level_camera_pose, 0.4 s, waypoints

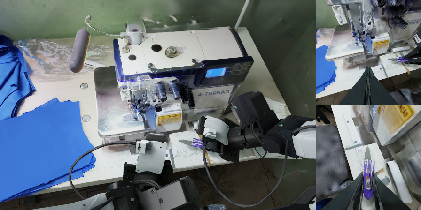R 185 662 280, -56 81 16, 16 -8 98, 20. L 21 586 224, 3 49 87, 100 1 -4, 0. Camera 709, 6 85 52, 100 -8 0
R546666320444581516516492598020 L505647306503549587600501496000

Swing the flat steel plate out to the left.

R548649318439577517514489598014 L508650318497547588600501503000
